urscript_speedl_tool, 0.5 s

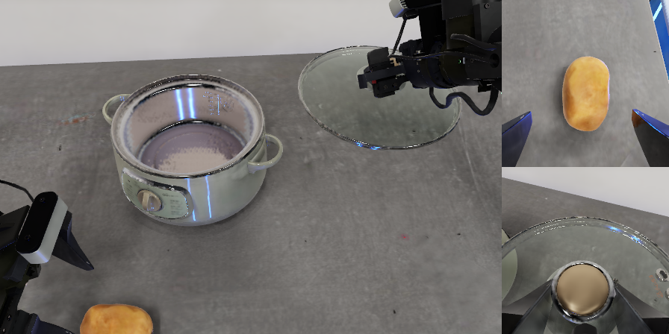R 187 384 538, -29 61 74, 94 1 35, 45. L -210 505 253, 51 86 1, -3 3 -100, 81. Camera 610, 0 74 68, 100 0 0

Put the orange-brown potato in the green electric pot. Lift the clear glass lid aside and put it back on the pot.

speedl(in_tool([0.000, 0.000, 0.000, 0.00, 0.00, 0.00]), a=5) # right
rq_move(255) # right
speedl(in_tool([-0.009, 0.007, 0.044, 0.02, -0.02, -0.01]), a=5) # left
rq_move(17) # left
